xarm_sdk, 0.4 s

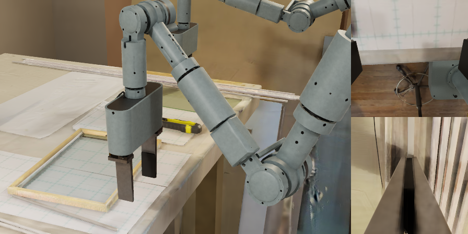R 652 -291 17, 2 0 -100, -1 -100 0, 0. L 463 415 67, 0 0 -100, -1 -100 0, 88. Camera 56 1224 573, 35 -85 -38, -93 -38 0
right.set_servo_cartesian([652.1, -290.8, 17.1, 179.9, -1.0, -0.6])
right.set_gripper_position(0)
left.set_servo_cartesian([463.2, 414.9, 67.0, -180.0, 0.1, -0.9])
left.set_gripper_position(848)

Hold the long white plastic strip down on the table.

right.set_servo_cartesian([651.2, -288.9, 22.8, 179.9, -0.3, -0.7])
left.set_servo_cartesian([463.4, 417.1, 68.0, -180.0, 0.1, -0.9])
